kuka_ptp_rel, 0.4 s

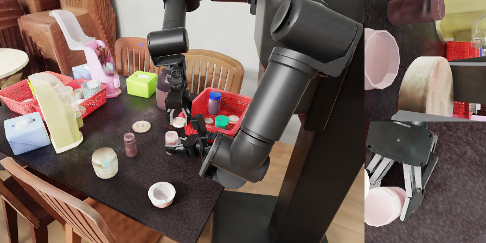R joints 88 -162 -68 -111 -90 68 -10, 295 -38 138, -1 0 -100, 100 3 -1, 51. L joints 155 156 77 -77 38 -30 61, 323 -21 34, 91 -29 -29, -30 -95 0, 50. Camera 169 759 700, 12 -81 -57, -99 -14 0

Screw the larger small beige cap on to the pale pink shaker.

R: PTP_REL {A1 -1.15, A2 -2.51, A3 2.37, A4 1.46, A5 9.00, A6 -2.54, A7 9.08}
R: GRIP(38.7)
L: GRIP(37.6)
